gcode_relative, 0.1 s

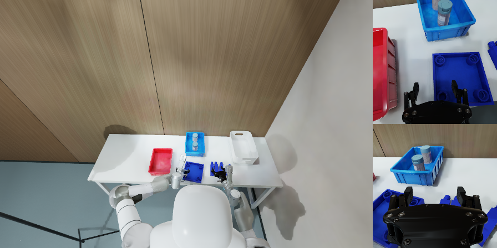R 528 -163 175, 91 28 -30, 26 -96 -11, 66. L 555 97 95, 70 -12 -71, -16 -99 1, 71. Camera -64 29 1269, 69 4 -72, 5 -100 -1

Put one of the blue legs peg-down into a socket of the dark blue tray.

T1 G91 G1 X-4.1 Y-3.8 Z-24.2 A-2.6 B7.6 C-3.9 S56.4
